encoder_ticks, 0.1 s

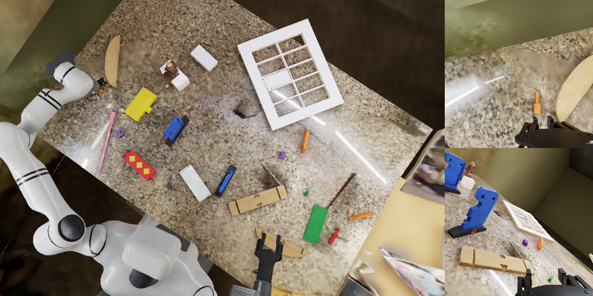R joints -72 107 -85 -117 -50 -55 40, 212 -289 114, 93 24 -29, 37 -74 57, 48. L joints -47 -49 135 64 94 77 101, 374 501 62, 8 25 -97, 94 -34 -1, 21. Camera 292 -54 1163, 10 5 -99, 48 -88 1
1233,3264,1082,721,1483,1417,2509,48,1508,1490,3579,2779,3117,2927,3202,21

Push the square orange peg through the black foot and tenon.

1233,3264,1082,721,1483,1417,2509,48,1517,1488,3578,2770,3116,2914,3231,21
